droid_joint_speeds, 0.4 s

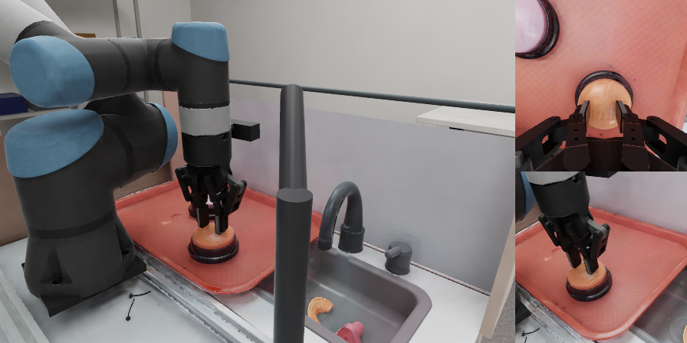R joints -248 -135 161 -115 -89 -79, 182 -89 124, 1 0 -100, 18 -98 0, 31. Camera -123 -502 404, 66 66 -36, 71 -71 0

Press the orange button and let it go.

[0.00, 0.04, 0.02, -0.06, 0.00, 0.00, 0.63]
